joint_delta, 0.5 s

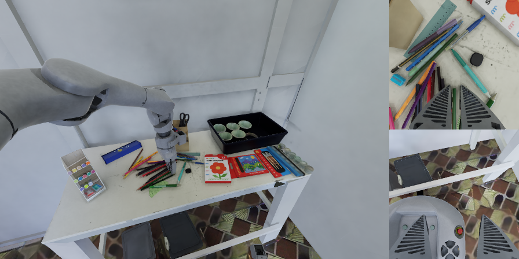R joints -82 1 -1 -102 0 -54 0, 242 -214 -280, 26 2 -96, 1 -100 -2, 119. L joints -45 15 128 -61 -88 56 -23, 573 138 15, 1 -3 -100, -79 -61 1, 18. Base. Camera 55 23 646, 81 0 -59, -1 -100 -1

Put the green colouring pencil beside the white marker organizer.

L493521500470493499517499
